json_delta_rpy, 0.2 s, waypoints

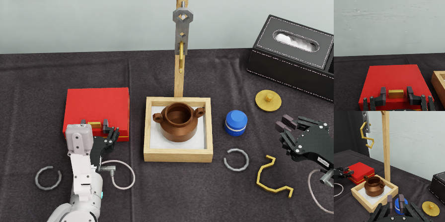R 498 -198 190, 73 67 -14, 68 -73 0, 13. L 571 174 66, 98 4 -17, 4 -100 0, 41. Camera 89 13 838, 56 0 -83, 1 -100 0

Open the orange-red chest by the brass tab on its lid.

{"right": {"grip": 0.18}, "left": {"rotation": {"roll": -0.1, "pitch": 0.0, "yaw": 0.0}, "grip": 0.50}}
